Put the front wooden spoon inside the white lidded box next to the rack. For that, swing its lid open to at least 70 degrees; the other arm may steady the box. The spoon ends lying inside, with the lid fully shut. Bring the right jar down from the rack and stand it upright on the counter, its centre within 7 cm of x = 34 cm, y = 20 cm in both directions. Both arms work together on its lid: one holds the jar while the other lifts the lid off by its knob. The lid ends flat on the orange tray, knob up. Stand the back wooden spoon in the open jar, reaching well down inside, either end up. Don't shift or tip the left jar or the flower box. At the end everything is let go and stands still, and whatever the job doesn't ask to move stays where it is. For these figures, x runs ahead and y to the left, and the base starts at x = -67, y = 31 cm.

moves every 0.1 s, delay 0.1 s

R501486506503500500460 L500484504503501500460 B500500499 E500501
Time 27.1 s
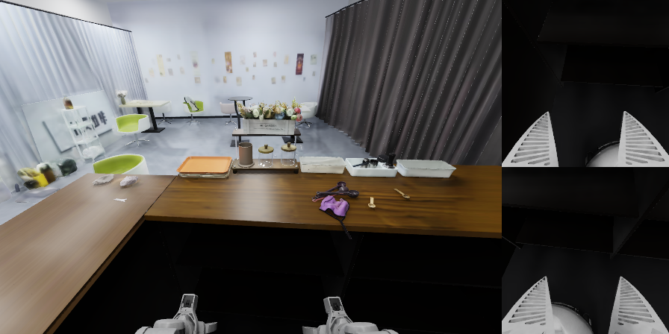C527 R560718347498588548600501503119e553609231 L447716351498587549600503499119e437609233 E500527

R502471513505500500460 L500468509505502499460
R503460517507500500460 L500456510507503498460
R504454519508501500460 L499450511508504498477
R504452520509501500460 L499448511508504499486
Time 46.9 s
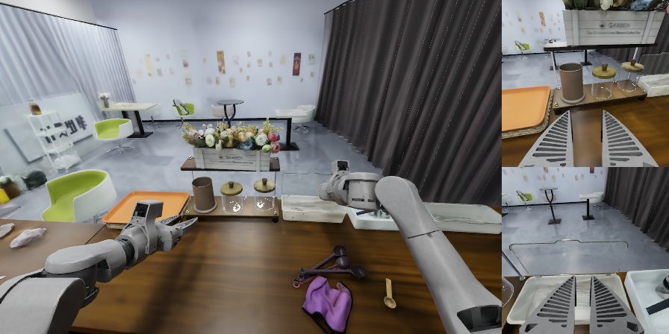C527 R571620415506559581599503490026e579601278 L444615378522544587597500475052e417606229 E500527

R510514451494496496500e521505473
R506509468496497497500e514503481
R503506484e506501491
R502502495
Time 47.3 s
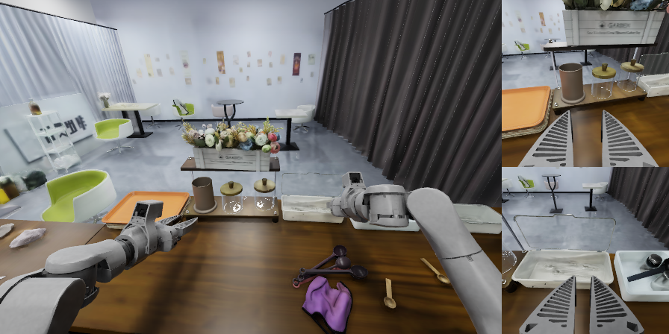C527 R573624403506563577600499493026e585603271 L444615378522544587597500475052e417606229 E500527

R501501498
R500502498
R500502498
R500501498
R500501498
hold
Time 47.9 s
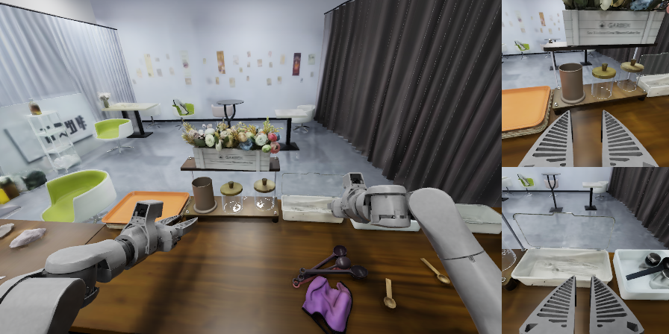C527 R573624402506563577600499493026e586603270 L444615378522544587597500475052e417606229 E500527

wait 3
R503503497e502501496
R511511487498501501500e506503487
R521523474496503502500e513504474
R528532461495503503500e519504461
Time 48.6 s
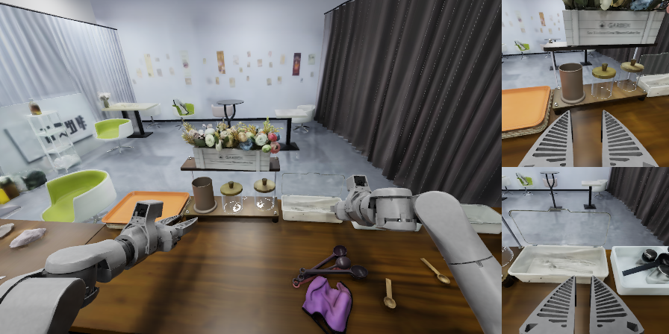C527 R578628397506565576600501492026e589603264 L444615378522544587597500475052e417606229 E500527

R534537450494503502500e524501450
R535538440492503502500e528496444
R534534434492502501500e530489440
R530529432492500500500e531482438
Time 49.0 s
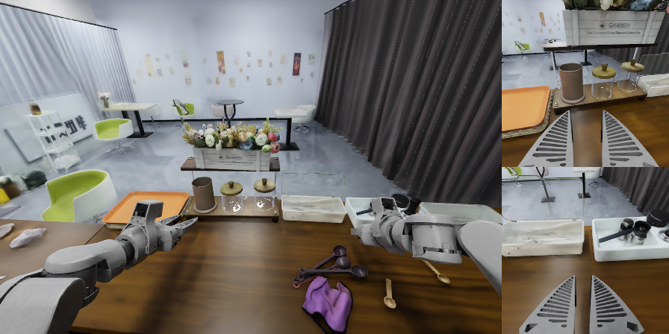C527 R593639376508571570599503487026e599601245 L444615378522544587597500475052e417606229 E500527

R522524432491498500500e531475441
R514517436491497499500e530468447
R505512441492495498500e527465453
R496508447492493499500e524463460
